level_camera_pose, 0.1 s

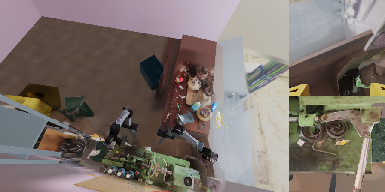R -287 1403 157, -10 88 -45, -97 0 23, 93. L 657 1499 53, 68 68 -28, -41 3 -91, 43. Camera 1713, 0 90 44, 100 0 0
R428851289490588455403500523093 L664875263568568472459503409043

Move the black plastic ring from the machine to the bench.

L645866243554569452434500425043
